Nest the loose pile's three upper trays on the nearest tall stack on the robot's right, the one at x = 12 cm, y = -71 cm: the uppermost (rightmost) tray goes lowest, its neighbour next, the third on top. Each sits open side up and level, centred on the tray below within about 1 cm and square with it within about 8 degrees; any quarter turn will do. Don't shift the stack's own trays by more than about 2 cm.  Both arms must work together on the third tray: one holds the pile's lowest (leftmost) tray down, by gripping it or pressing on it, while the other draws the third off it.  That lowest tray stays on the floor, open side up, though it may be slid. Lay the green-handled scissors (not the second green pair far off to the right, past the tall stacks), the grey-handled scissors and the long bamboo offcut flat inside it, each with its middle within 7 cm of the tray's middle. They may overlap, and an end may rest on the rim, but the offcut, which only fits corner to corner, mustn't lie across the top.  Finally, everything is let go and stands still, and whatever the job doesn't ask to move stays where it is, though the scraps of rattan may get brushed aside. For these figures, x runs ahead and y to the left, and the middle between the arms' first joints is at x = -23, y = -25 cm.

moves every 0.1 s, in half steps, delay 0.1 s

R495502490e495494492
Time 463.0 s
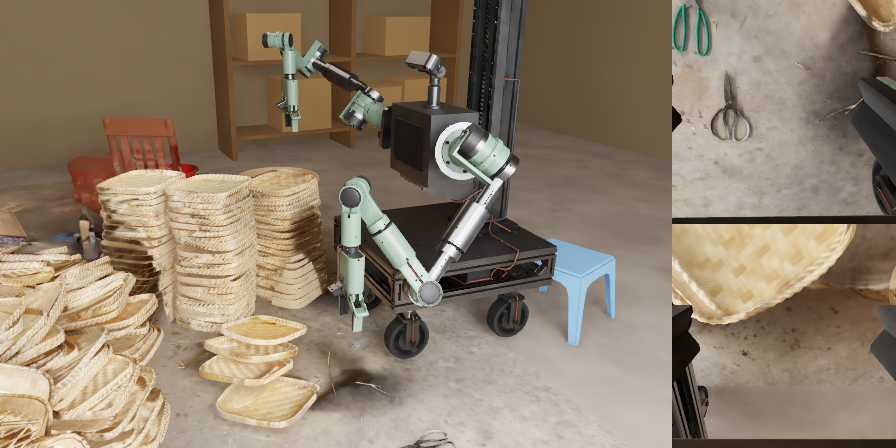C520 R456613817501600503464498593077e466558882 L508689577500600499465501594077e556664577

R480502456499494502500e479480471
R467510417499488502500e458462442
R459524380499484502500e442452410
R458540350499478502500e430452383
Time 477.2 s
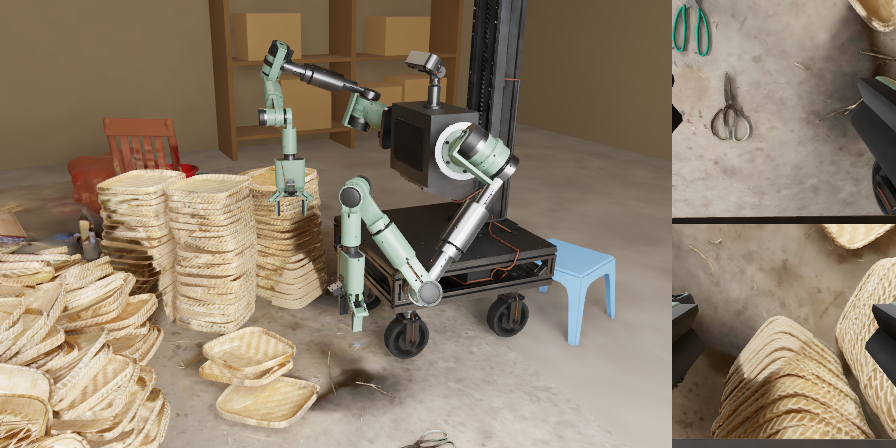C520 R461667718500600500401500487074e441555786 L508689577499600499465501594076e555664577

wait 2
R495520490500498500500e499512491
R481576465498490499500e495544466
R464648442494480500500e493586438
R455706432492472504500e499624421
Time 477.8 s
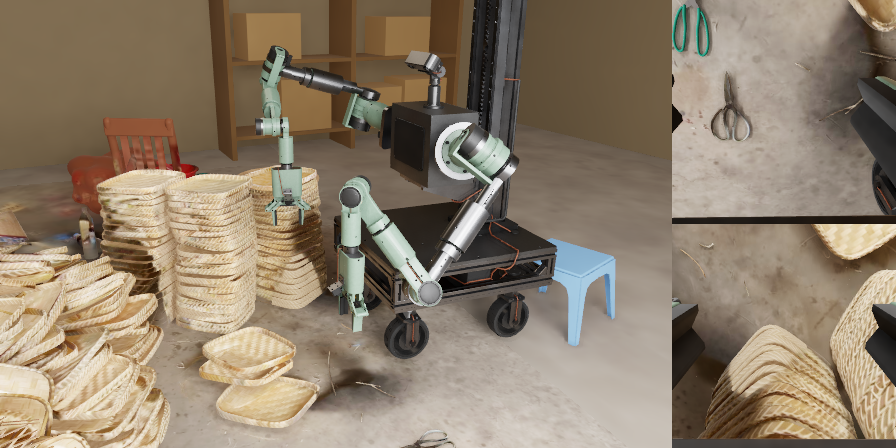C520 R456683711500600497402500479074e441565779 L508689577499600499465501594076e555664577

R453742436492462510500e511652412
R468752443493452514500e529666415
R486736450491446518500e544664427
R510700457489446517500e551646444
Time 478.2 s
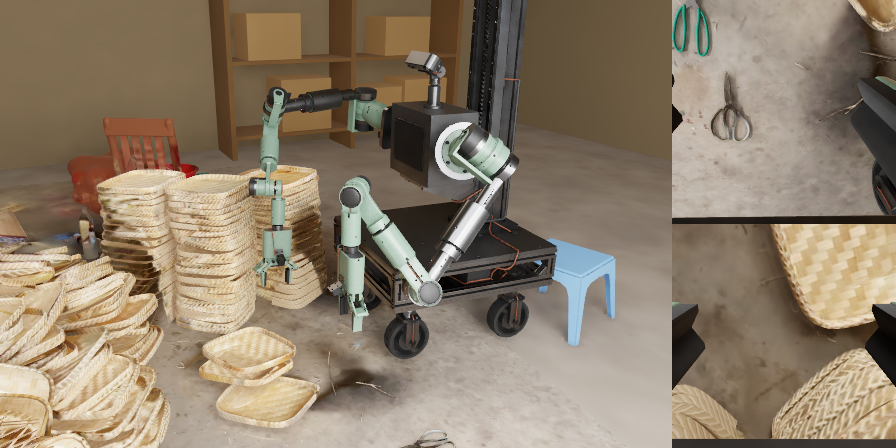C520 R447734698492599489417487446074e445594764 L508689577499600499465501594076e555664577

R521646465491456514500e548612462
R520586480495474507500e534568478
R512532492497490501500e514526492
R505506498
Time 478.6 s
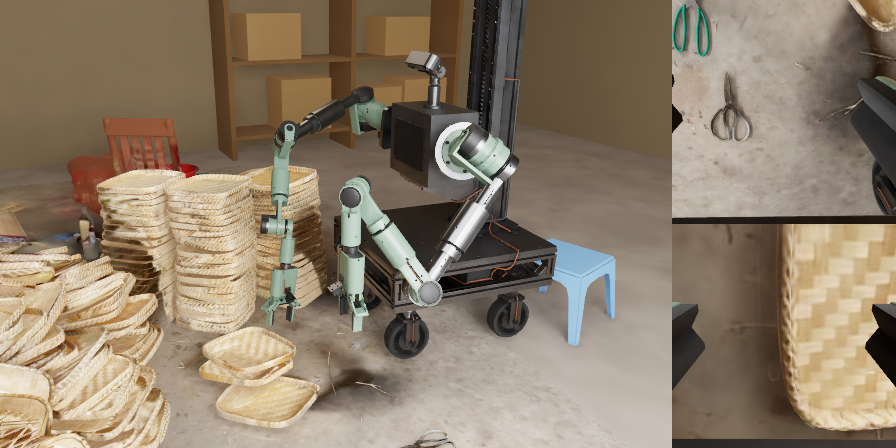C520 R451755692489598482432479430074e452613757 L508689577499600499465501594076e555664577

hold
hold
hold
R498520495e512522496
R494558487501500503500e531564492
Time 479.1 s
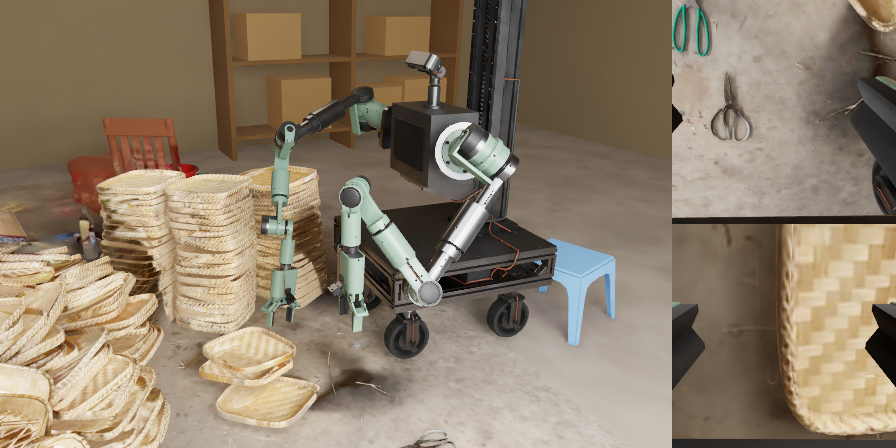C520 R449756692488598481432479430074e454616757 L508689577499600499465501594076e555664577

R495566490e537572492
R505534498e520536497
R504508500
hold
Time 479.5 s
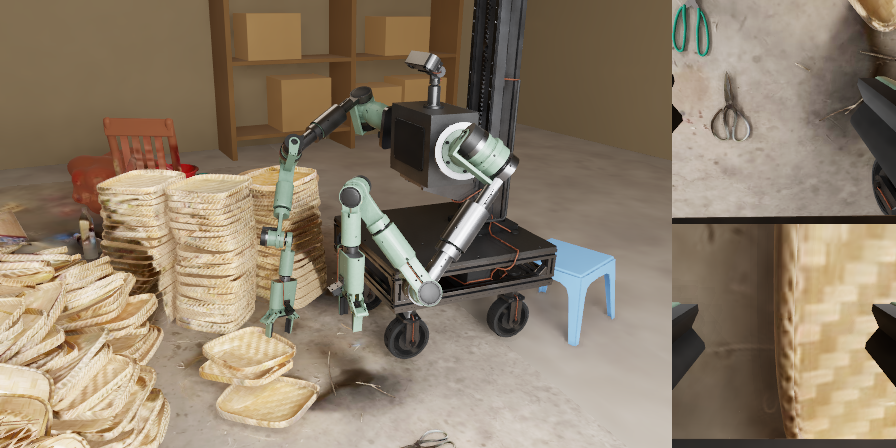C520 R450765691488598482432479430074e458623756 L508689577499600499465501594076e555664577

hold
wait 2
R500500500500500500460
R500500500500500500460
R500500500500500500460
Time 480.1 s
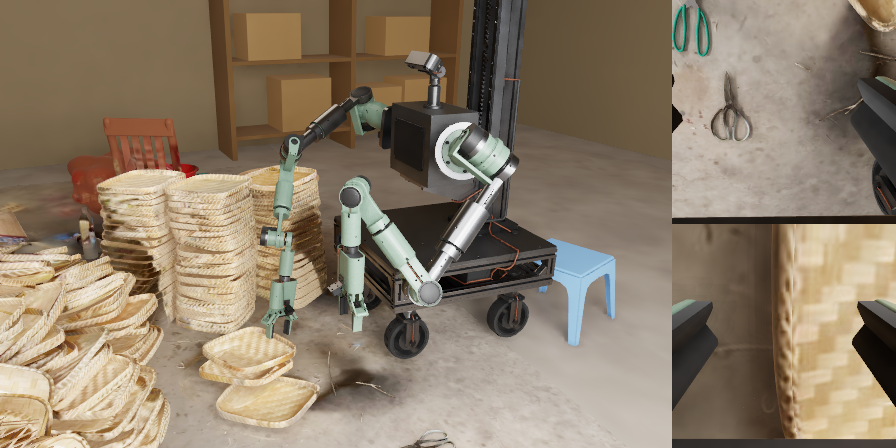C520 R450765690488598482432479430055e458623756 L508689577499600499465501594076e555664577

R500500500500500500460
R500500500500500500475
R500500500500500500490
R500500500500500500494
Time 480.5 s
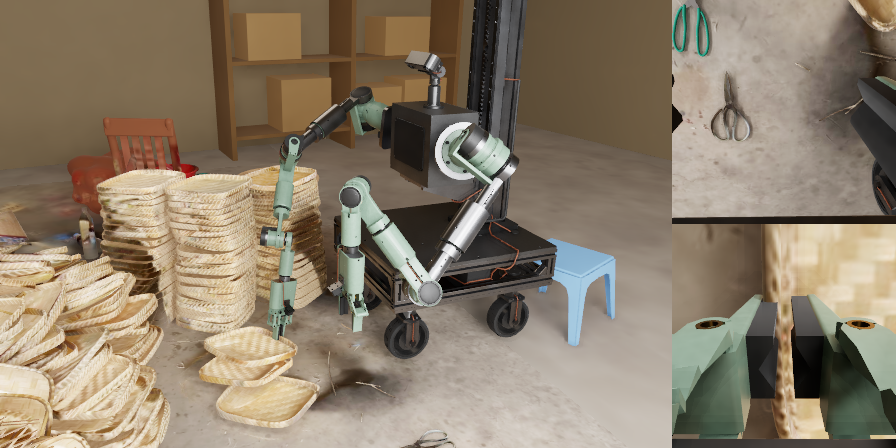C520 R450765691488598482432479430006e458623756 L508689577499600499465501594076e555664577

R500500500500500500494
R502500501500500500494
R508490503
R512480502
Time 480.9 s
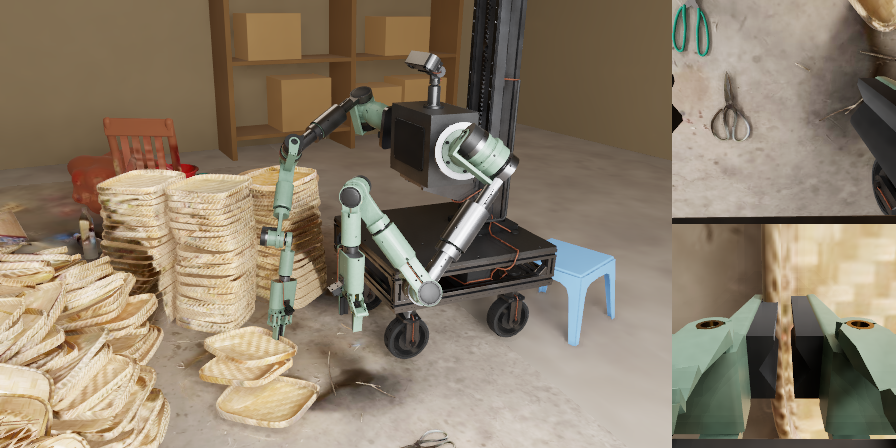C520 R450764691488598482431479431006e457621755 L508689577499600499465501594076e555664577

R522462504
R531450507
R539428510
R548410515
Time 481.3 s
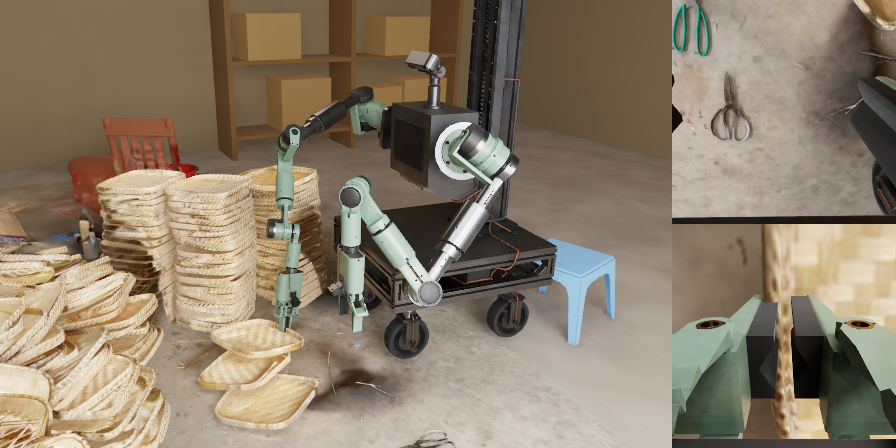C520 R458754693488598482431479431006e455609754 L508689577499600499465501594076e555664577

R544402519502498501494e480408501
R541400522503496499494e481416512
R540400525
R539400527503498499494
